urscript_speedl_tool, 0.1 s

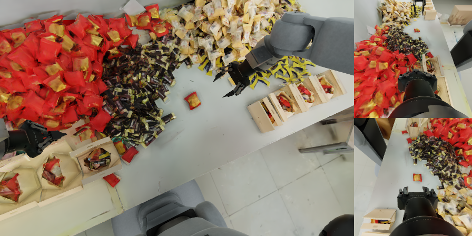R 289 682 256, -28 95 -16, -51 0 86, 63. L -207 670 77, 48 85 22, 41 0 -91, 0. Camera 801, 19 96 20, 98 -19 0

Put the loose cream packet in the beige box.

speedl(in_tool([-0.291, 0.004, -0.015, 0.02, -0.03, -0.03]), a=5) # right
rq_move(95) # right
speedl(in_tool([0.000, 0.000, 0.000, 0.00, 0.00, 0.00]), a=5) # left
rq_move(255) # left
